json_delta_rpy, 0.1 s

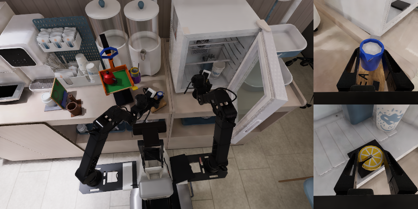R 475 -365 97, 78 -48 -39, -53 -85 0, 40. L 399 -76 89, 67 -71 -22, -73 -69 1, 34. Camera -162 -17 917, 51 -4 -86, -10 -100 -2

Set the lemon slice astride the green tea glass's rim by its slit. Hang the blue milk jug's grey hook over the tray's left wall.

{"right": {"position": {"x": -10.2, "y": 7.0, "z": 6.3}, "grip": 0.00}, "left": {"position": {"x": -3.7, "y": 1.2, "z": 14.6}, "rotation": {"roll": -0.6, "pitch": -0.2, "yaw": -1.6}, "grip": 0.00}}
